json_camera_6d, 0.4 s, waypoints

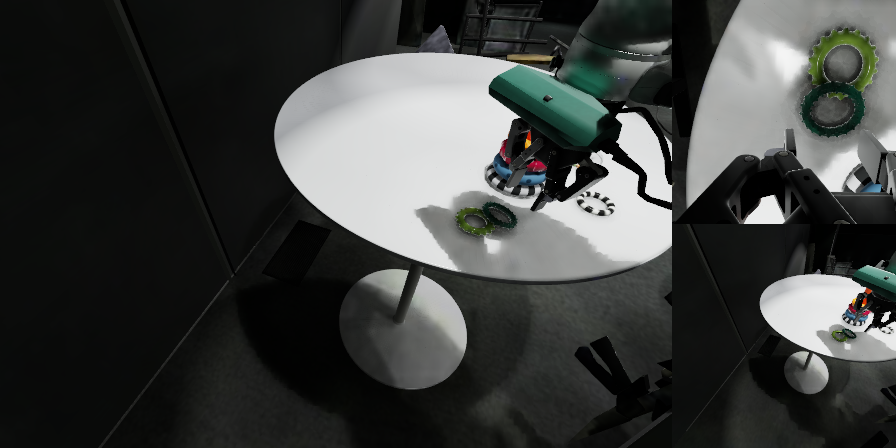R 294 -48 499, -1 65 76, -38 -70 60, 50. Camera 408, 0 -68 -73
{"arm": {"position": [0.294, -0.048, 0.499], "rotation": [-0.927, 0.277, -0.255, -0.376, -0.703, 0.604], "gripper": 0.050}}

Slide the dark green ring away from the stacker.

{"arm": {"position": [0.281, -0.045, 0.519], "rotation": [-0.931, 0.268, -0.246, -0.364, -0.702, 0.612], "gripper": 0.050}}
